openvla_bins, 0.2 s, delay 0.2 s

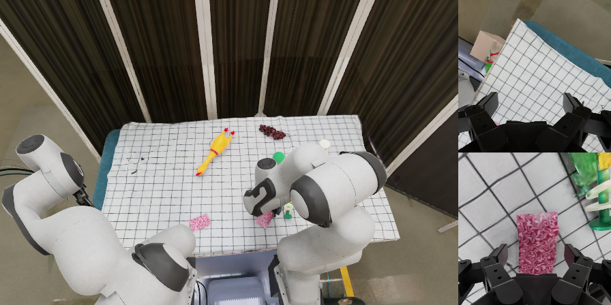R 163 266 1233, 8 69 72, 86 31 -40, 74. L -500 156 966, 1 55 84, -57 -69 45, 85. Camera 1210, 0 -54 -84

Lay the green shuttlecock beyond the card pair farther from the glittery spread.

127 127 129 129 129 128 223 128 128 128 128 128 128 255
